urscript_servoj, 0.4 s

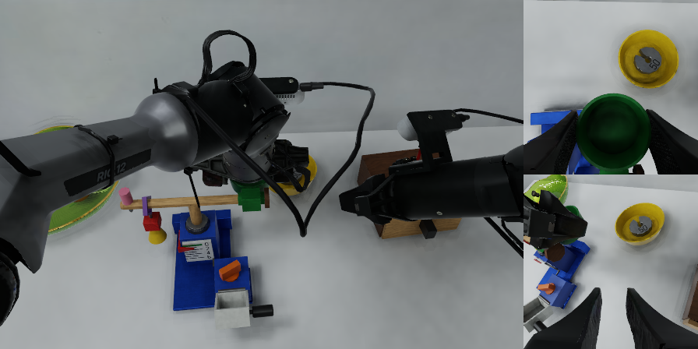R joints 16 95 -50 80 30 -73, 363 -93 122, 49 59 -64, 49 -80 -35, 22. L joints -36 115 -91 24 49 -52, 420 40 117, 49 0 -87, 1 -100 0, 58. Camera 8 25 540, 69 0 -72, -3 -100 -3
servoj([0.2818, 1.6505, -0.8667, 1.4014, 0.5153, -1.2749]) # right
rq_move(198) # right
servoj([-0.6243, 2.0045, -1.5940, 0.4108, 0.8519, -0.9024]) # left
rq_move(106) # left

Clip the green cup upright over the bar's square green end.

rq_move(194) # right
servoj([-0.6216, 2.0138, -1.5901, 0.4102, 0.8423, -0.9024]) # left
rq_move(132) # left
